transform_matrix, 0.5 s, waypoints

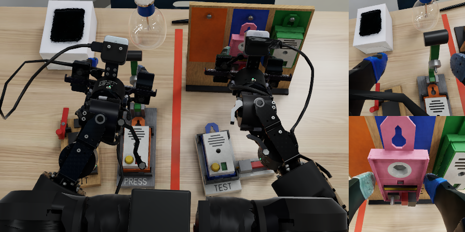R 429 -140 199, 90 0 -43, -3 -100 -5, 60. L 376 115 221, 84 0 -55, -9 -99 -14, 79. Camera -99 -8 1012, 42 1 -91, 2 -100 0
right matrix: 0.433 -0.030 0.901 0.429 -0.061 -0.998 -0.004 -0.140 0.899 -0.053 -0.435 0.199; gripper: 0.060
left matrix: 0.542 -0.092 0.835 0.376 -0.166 -0.986 -0.001 0.115 0.824 -0.138 -0.550 0.221; gripper: 0.079

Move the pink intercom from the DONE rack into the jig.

right matrix: 0.565 -0.146 0.812 0.340 -0.550 -0.801 0.239 -0.065 0.615 -0.581 -0.532 0.177; gripper: 0.019
left matrix: 0.157 -0.190 0.969 0.322 -0.616 -0.786 -0.054 0.150 0.772 -0.588 -0.240 0.203; gripper: 0.080
